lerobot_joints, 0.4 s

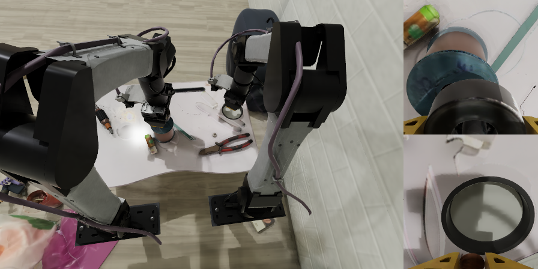R joints -5 116 72 -48 1 -60, 348 -207 60, -2 0 -100, 82 -57 -1, 14. L joints -23 103 69 -54 1 -98, 298 46 120, 4 -2 -100, 96 -26 4, 55. Camera -22 -4 650, 40 -11 -91, -13 -99 7
{"right_j1.pos": -5.1, "right_j2.pos": 115.6, "right_j3.pos": 72.3, "right_j4.pos": -47.9, "right_j5.pos": 0.8, "right_j6.pos": -60.4, "right_grip.pos": 15, "left_j1.pos": -23.0, "left_j2.pos": 102.5, "left_j3.pos": 69.1, "left_j4.pos": -54.5, "left_j5.pos": 0.9, "left_j6.pos": -97.9, "left_grip.pos": 59}

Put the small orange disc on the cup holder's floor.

{"right_j1.pos": -5.9, "right_j2.pos": 117.6, "right_j3.pos": 75.6, "right_j4.pos": -48.6, "right_j5.pos": 0.8, "right_j6.pos": -61.3, "right_grip.pos": 0, "left_j1.pos": -23.6, "left_j2.pos": 104.5, "left_j3.pos": 66.3, "left_j4.pos": -52.7, "left_j5.pos": 0.6, "left_j6.pos": -97.9, "left_grip.pos": 16}
